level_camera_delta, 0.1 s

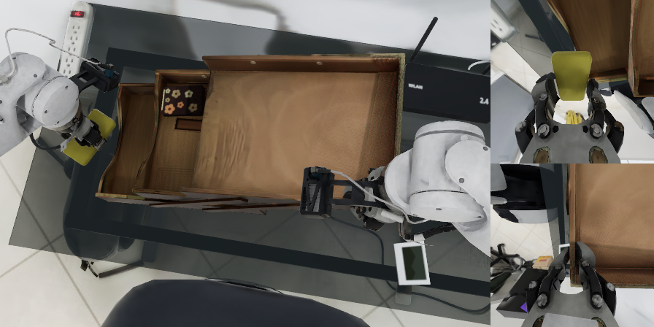R 179 761 120, -21 98 1, 13 2 99, 9. L -314 916 282, 0 100 1, 84 0 -55, 55. Camera 1068, 0 97 24, 100 0 0

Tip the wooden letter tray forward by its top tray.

R492485504502499498491 L500500500500500500460
